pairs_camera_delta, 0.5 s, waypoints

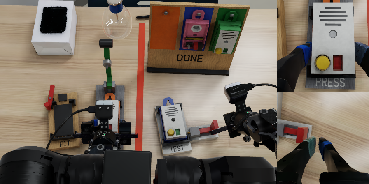R 242 76 985, -13 2 99, 95 -30 13, 3. L -83 84 1035, 1 -33 94, 100 0 -1, 60. Camera 1012, 0 -42 -91

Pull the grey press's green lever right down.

R: position x=+0 y=+0 z=+0 rotation rx=-0.1 ry=+0.0 rz=+0.0 grip=-1 | L: position x=-1 y=+0 z=-2 rotation rx=+0.2 ry=+0.0 rz=+0.0 grip=+12
